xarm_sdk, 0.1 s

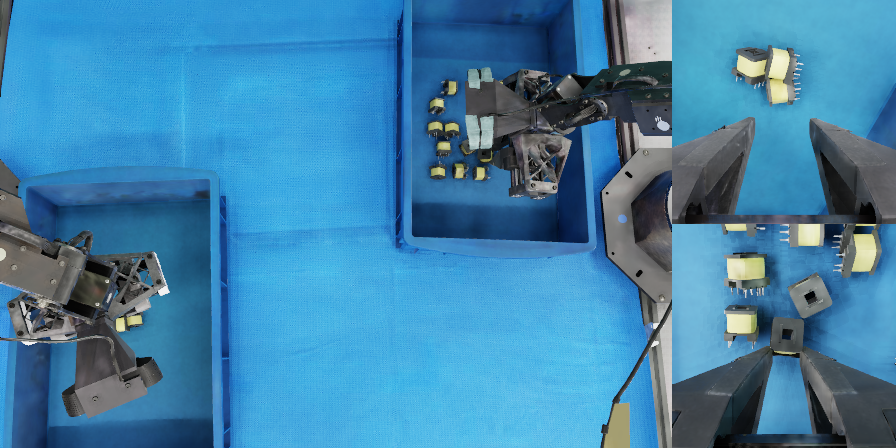R 97 -234 33, 1 28 -96, 100 -1 0, 14. L -107 247 69, -5 11 -99, -38 92 12, 30. Camera -163 9 802, 21 -4 -98, 0 -100 4
right.set_servo_cartesian([97.3, -233.8, 33.0, 179.8, -16.0, 89.8])
right.set_gripper_position(202)
left.set_servo_cartesian([-106.8, 247.3, 68.6, 172.8, -0.2, -157.5])
left.set_gripper_position(417)

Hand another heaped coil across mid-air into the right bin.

right.set_servo_cartesian([97.4, -233.7, 33.1, 179.7, -16.0, 89.8])
right.set_gripper_position(326)
left.set_servo_cartesian([-109.5, 249.0, 61.9, 172.9, -0.2, -155.2])
left.set_gripper_position(428)
